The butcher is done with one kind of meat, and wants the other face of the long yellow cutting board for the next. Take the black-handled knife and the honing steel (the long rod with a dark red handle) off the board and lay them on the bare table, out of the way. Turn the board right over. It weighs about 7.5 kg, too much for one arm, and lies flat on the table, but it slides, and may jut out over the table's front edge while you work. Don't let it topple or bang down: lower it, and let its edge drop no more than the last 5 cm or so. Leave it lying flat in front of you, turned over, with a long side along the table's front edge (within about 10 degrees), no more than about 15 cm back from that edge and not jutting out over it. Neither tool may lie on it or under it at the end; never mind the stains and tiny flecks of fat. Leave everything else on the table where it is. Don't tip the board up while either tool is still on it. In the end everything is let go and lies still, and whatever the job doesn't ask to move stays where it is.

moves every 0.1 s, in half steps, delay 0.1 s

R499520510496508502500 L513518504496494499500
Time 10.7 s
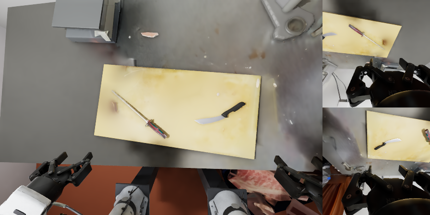C582 R577611226499588548400499500087e561566078 L418613223502589546400504496087e431568075

R496540519492514503500 L525538509494488497500
R496558531490520503500 L536556516490482497500
R496560533491522505500 L538556517490480497500
R496556529491520505500 L534552516490482497500
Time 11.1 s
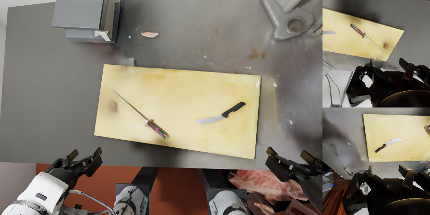C582 R576621231502591541401496513087e559560085 L425623225499592539401506484087e433564079

R494556529491520505493 L534550516491482495493
R494558531491522505493 L536556516491480495493
R496556531490520503495 L536554516492482497495
R496554531490520503500 L536554518490482497500
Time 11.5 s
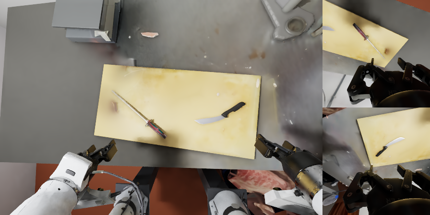C582 R575634236504594534404494528080e557551097 L432634228497594533405508470080e435556088

R496556531491522505500 L536554516489482495500
R496554529491520505500 L536552516492482497500
R496556531491520505494 L536550516492482497495
R494556531491522505494 L536552516489480495495
